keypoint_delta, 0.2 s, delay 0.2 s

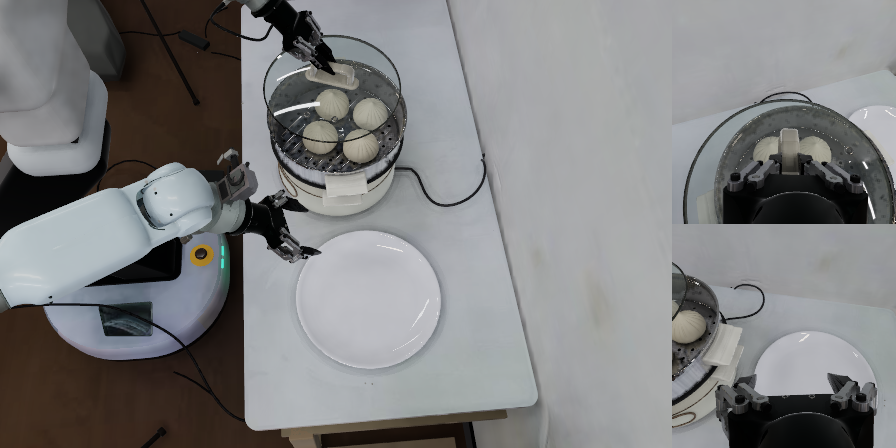R -46 925 447, 63 75 19, 29 0 -96, 89. L -10 871 783, 64 74 -20, -28 -1 -96, 21. Camera 1190, 0 89 45, 100 0 0

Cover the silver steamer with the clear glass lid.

R500500500499500504501500496 L510500471506501521494500482
